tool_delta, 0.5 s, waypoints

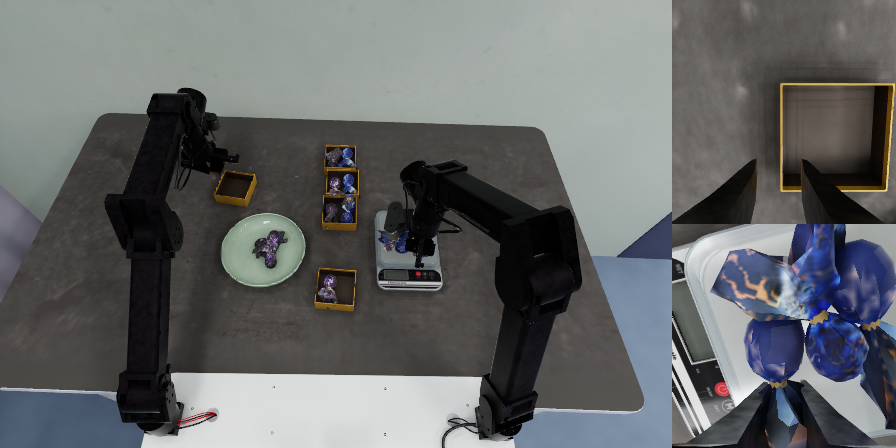R 189 775 448, 1 100 -1, 26 1 97, 18. L -304 744 652, 4 98 21, 98 0 -19, 26. Camera 827, 0 83 55, 100 0 0

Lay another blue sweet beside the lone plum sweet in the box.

R506494437501501523484 L500500500500500500499
